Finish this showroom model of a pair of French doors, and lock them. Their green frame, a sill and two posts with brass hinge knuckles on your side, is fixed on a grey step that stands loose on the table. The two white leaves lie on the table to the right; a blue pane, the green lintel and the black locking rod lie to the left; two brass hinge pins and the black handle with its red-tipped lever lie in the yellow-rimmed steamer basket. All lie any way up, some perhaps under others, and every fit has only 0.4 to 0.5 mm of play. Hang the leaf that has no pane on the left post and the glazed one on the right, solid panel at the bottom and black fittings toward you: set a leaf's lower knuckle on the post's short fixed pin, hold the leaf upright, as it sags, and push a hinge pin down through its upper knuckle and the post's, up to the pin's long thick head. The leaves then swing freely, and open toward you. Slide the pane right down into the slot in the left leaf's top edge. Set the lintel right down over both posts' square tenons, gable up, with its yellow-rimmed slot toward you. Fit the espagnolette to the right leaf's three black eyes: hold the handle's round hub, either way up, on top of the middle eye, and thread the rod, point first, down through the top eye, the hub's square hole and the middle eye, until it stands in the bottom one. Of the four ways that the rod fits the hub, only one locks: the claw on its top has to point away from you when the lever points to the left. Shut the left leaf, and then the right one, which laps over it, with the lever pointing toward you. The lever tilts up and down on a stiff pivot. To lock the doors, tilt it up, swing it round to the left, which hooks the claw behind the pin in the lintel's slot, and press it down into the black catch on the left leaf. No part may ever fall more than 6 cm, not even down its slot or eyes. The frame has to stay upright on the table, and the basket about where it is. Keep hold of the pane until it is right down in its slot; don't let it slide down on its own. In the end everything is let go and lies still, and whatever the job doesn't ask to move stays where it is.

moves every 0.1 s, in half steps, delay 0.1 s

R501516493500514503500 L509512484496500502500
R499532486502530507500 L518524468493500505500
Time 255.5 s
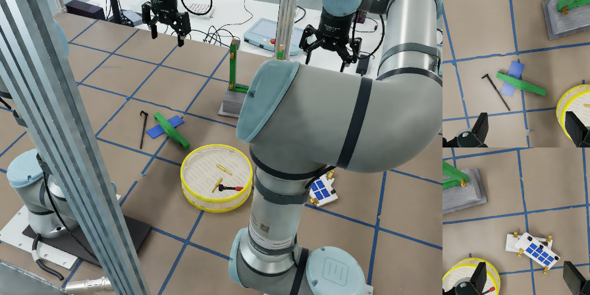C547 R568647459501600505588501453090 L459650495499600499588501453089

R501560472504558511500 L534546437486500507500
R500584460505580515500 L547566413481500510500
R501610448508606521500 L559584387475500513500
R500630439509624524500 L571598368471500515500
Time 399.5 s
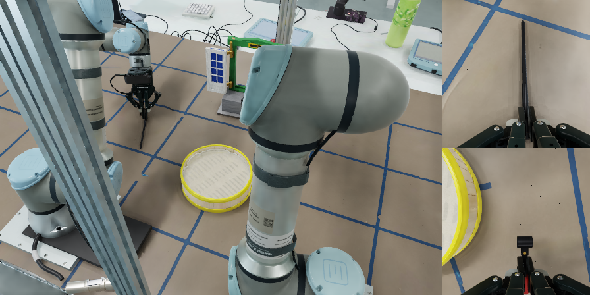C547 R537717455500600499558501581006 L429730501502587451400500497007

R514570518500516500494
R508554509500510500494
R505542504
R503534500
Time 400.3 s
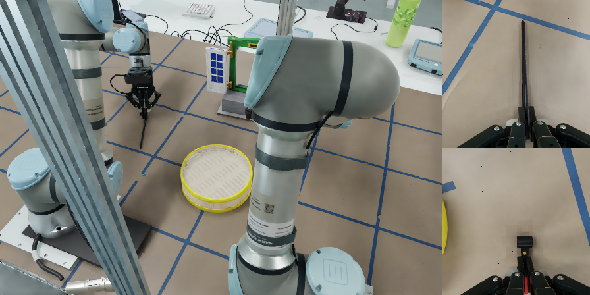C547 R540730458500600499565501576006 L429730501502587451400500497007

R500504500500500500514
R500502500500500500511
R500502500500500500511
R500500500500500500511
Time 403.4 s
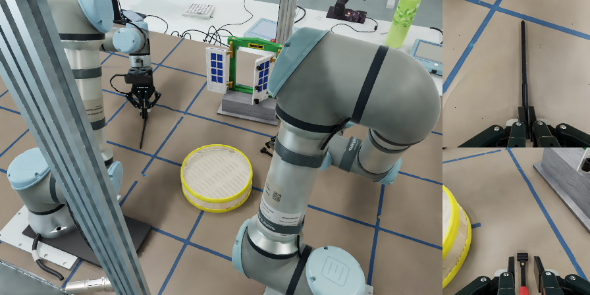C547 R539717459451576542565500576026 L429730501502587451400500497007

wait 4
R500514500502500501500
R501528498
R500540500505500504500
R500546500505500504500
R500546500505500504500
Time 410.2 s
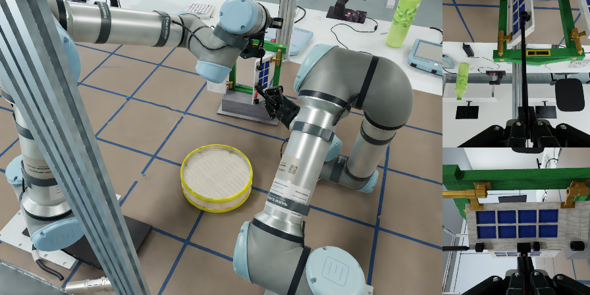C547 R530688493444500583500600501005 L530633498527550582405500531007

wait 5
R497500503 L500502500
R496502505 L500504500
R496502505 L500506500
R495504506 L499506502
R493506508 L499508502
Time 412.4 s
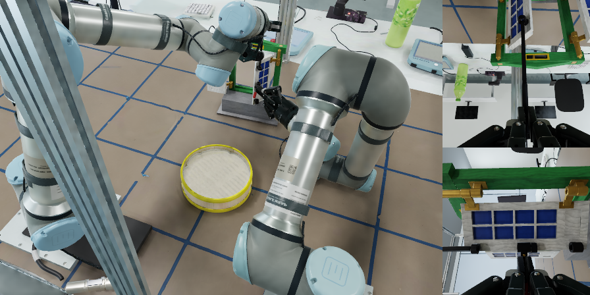C547 R529689494444500583500600500005 L529635498527550582405500531007

L501510498
L501508498
L501508498
L501506498
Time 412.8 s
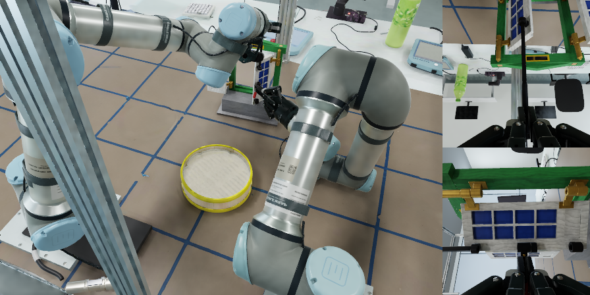C547 R529689494444500583500600500005 L529636498527550582405500531007

L503504500
hold
hold
hold
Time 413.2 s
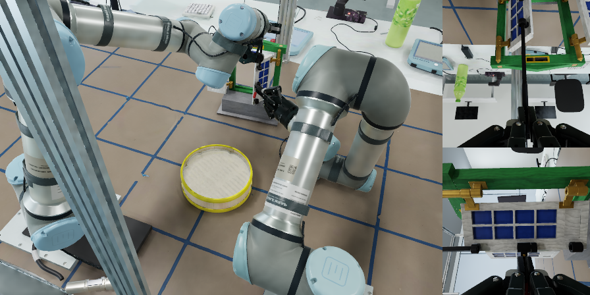C547 R529689494444500583500600500005 L529637498527550582405500531007

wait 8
L497508500
L498516499
L498526499
L498534499
L500538500
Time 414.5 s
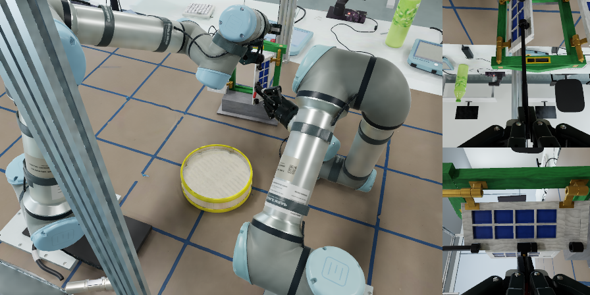C547 R529689494444500583500600500005 L530638498527550582405500531007

L500540500
L500532500
L498530499
L498530499
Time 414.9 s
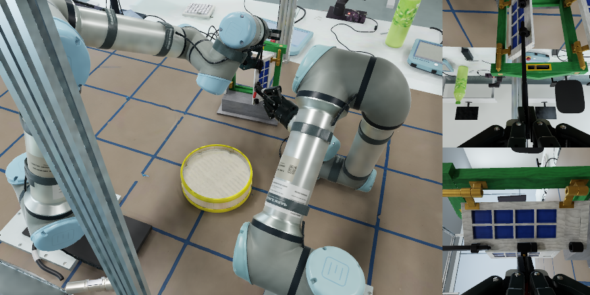C547 R529689494444500583500600500005 L530642498527550582405500531007

L498526499
L498528499
L500526500
L500526500
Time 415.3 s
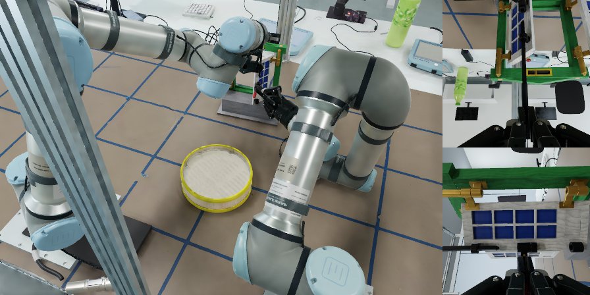C547 R529689494444500583500600500005 L530645498527550582405500531007

L500520500
L500520500
L498518499
L498518499
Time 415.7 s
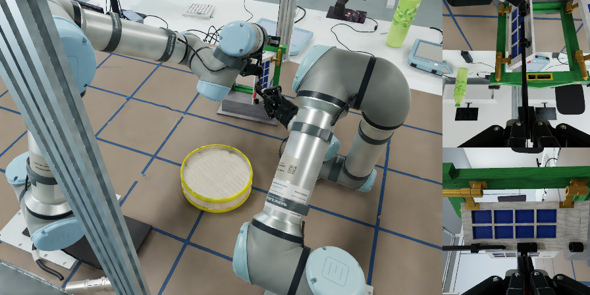C547 R529689494444500583500600500005 L530647498527550582405500531007

L498516499
L498514499
L498514499
L500512500
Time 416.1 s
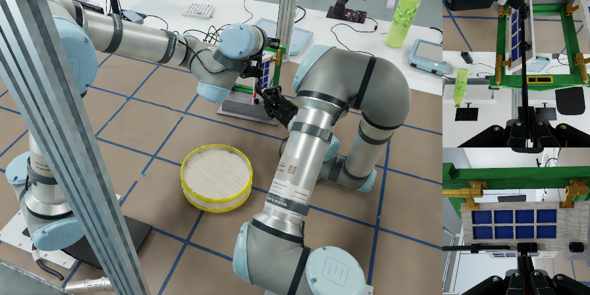C547 R529689494444500583500600500005 L530648498527550582405500531007

L500512500
L500512500
L497512500
L497512500
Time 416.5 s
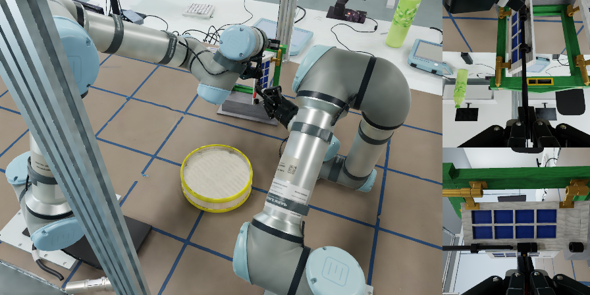C547 R529689494444500583500600500005 L530649498527550582405500531007

L497512500
L497512500
L500512500
L500512500
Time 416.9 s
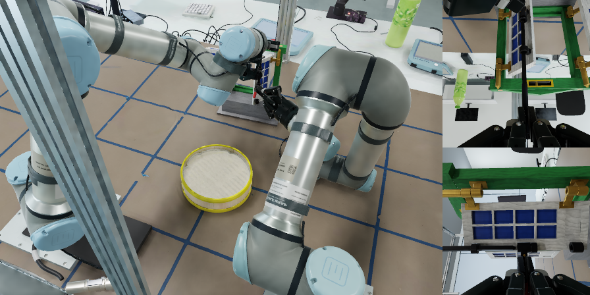C547 R529689494444500583500600500005 L530650498527550582405500531007

L500510500
L499510502
L497510500
L497512500
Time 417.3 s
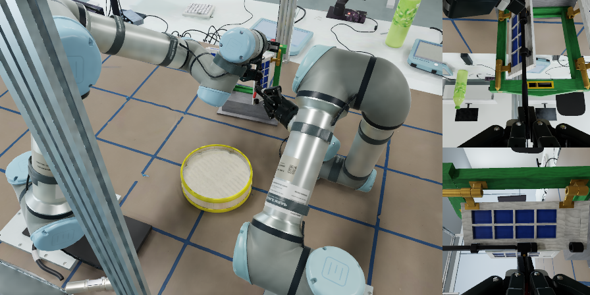C547 R529689494444500583500600500005 L530651498527550582405500531007

L497512500
L498512499
L500510500
L500510500
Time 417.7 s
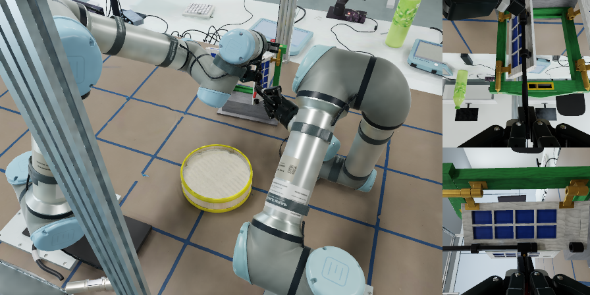C547 R529689494444500583500600500005 L530651498527550582405501531007

L500508500
L498508499
L498506499
L498504499
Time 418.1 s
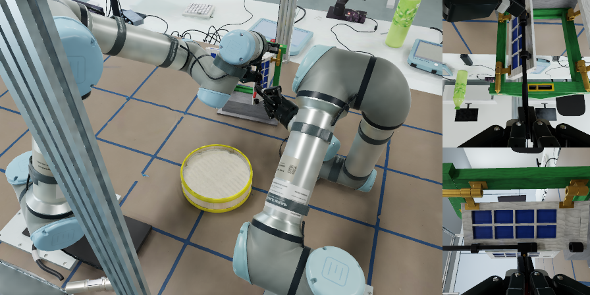C547 R529689494444500583500600500005 L530652498527550582405500531007

L498504499
hold
hold
hold
hold
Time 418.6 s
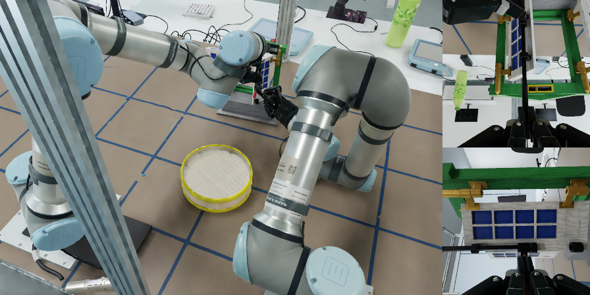C547 R529689494444500583500600500005 L530653498527550582405500531007

hold
R498500499 L500504500
R497498500 L500506500
L500510500
L500512500
L500514500
L500514500
L500514500
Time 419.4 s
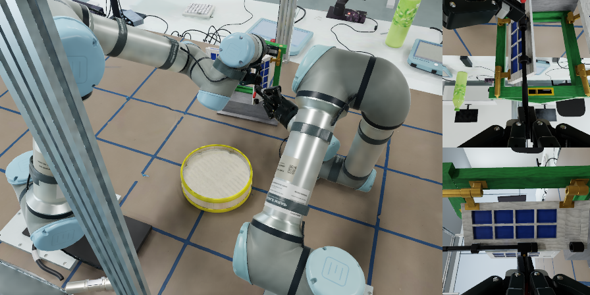C547 R529689494444500583500600500005 L530654498527550582405500531007

L500514500
L500522500
L500526500
L500532500
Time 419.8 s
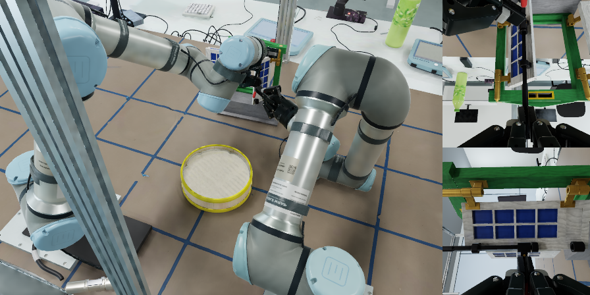C547 R529689494444500583500600500005 L530656498527550582405500531007

L500536500
L500540500
L500536500
L500526500
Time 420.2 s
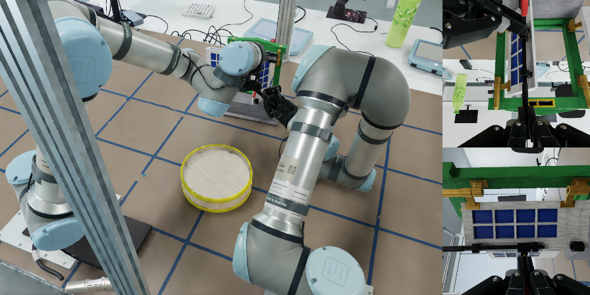C547 R529689494444500583500600500006 L530660498527550582405500531007

L500526500
L500522500
L500520500
L500518500
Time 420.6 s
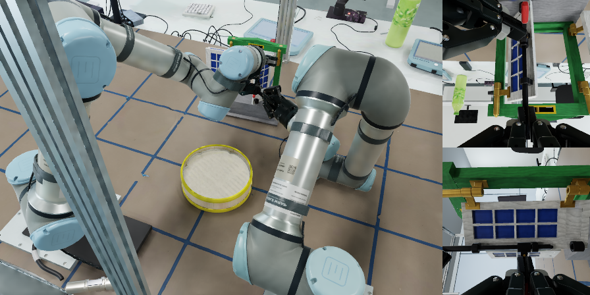C547 R529689494444500583500600500006 L530662498527550582405500531007

L500520500
L500520500
L500518500
L500516500
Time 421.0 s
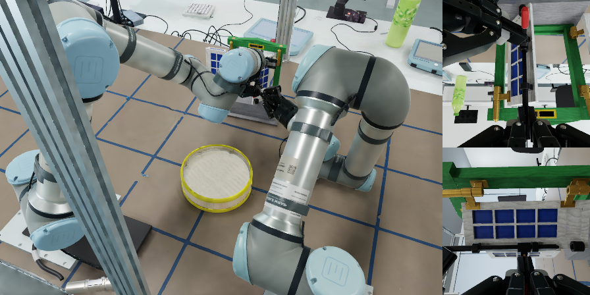C547 R529689494444500583500600500006 L530664498527550582405500531007

L500514500
L500514500
L500514500
L500512500
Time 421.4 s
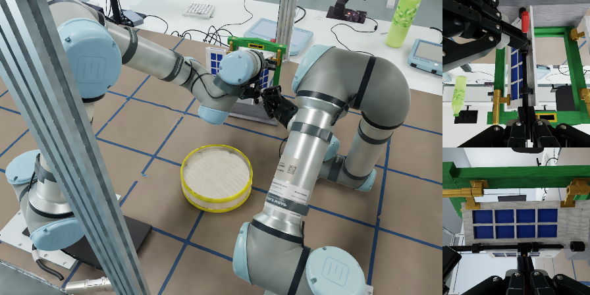C547 R529689494444500583500600500006 L530666498527550582405500531007

L500512500
L500510500
L500510500
L500510500
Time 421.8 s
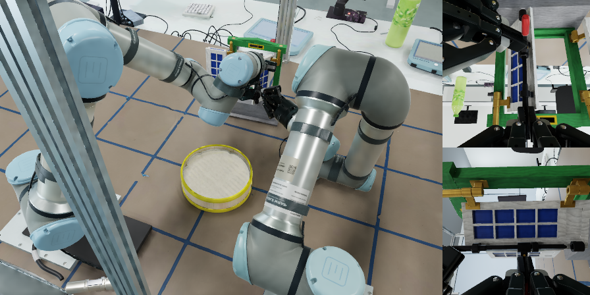C547 R529689494444500583500600500006 L530667498527550582405500531007

L500512500
L500512500
L500512500
L500512500
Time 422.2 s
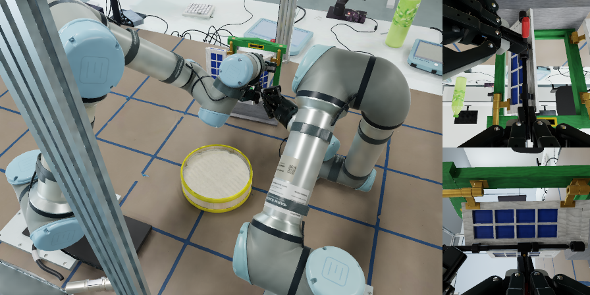C547 R529689494444500583500600500006 L530668498527550582405500531007

L500512500
L500510500
L500508500
L500506500
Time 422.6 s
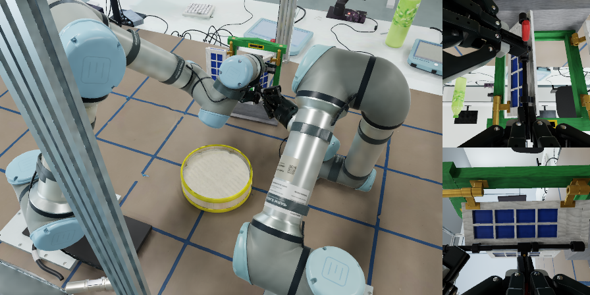C547 R529689494444500583500600500006 L530669498527550582405500531007

L500504500
hold
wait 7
L502502501500500500514
L502502501500500500508
